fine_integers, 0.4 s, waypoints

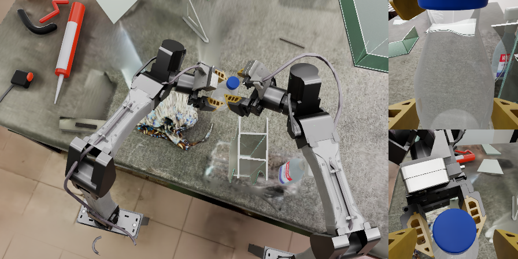R 405 14 339, 27 89 -35, 96 -28 3, 66. L 414 43 266, 10 -96 -26, -99 -8 -10, 59. Camera 52 34 1051, 29 7 -96, 24 -97 0
40524,1371,33851,-17043,-13149,-12091,6648,41411,4325,26581,14385,-14256,12031,5921

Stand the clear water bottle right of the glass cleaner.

41057,2535,33451,-17156,-13014,-12190,6640,41511,4397,26682,14392,-14272,12083,1988
